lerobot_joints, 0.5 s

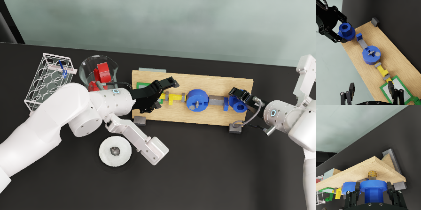R joints 46 20 -19 -64 102 51 -49, 653 -178 139, 56 38 -74, -24 -78 -58, 54. L joints -72 26 80 -68 21 -12 -33, 626 12 172, 52 -59 -62, -38 49 -78, 71. Camera 192 -28 1007, 44 6 -90, 13 -99 0
{"right_j1.pos": 46.3, "right_j2.pos": 19.9, "right_j3.pos": -18.6, "right_j4.pos": -63.8, "right_j5.pos": 102.4, "right_j6.pos": 51.0, "right_j7.pos": -49.0, "right_grip.pos": 76, "left_j1.pos": -72.0, "left_j2.pos": 26.4, "left_j3.pos": 79.6, "left_j4.pos": -67.8, "left_j5.pos": 21.2, "left_j6.pos": -12.0, "left_j7.pos": -32.8, "left_grip.pos": 99}

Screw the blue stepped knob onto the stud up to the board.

{"right_j1.pos": 49.6, "right_j2.pos": 20.5, "right_j3.pos": -23.1, "right_j4.pos": -58.6, "right_j5.pos": 101.8, "right_j6.pos": 49.4, "right_j7.pos": -44.4, "right_grip.pos": 58, "left_j1.pos": -72.0, "left_j2.pos": 26.4, "left_j3.pos": 79.6, "left_j4.pos": -67.8, "left_j5.pos": 21.2, "left_j6.pos": -12.0, "left_j7.pos": -32.8, "left_grip.pos": 100}
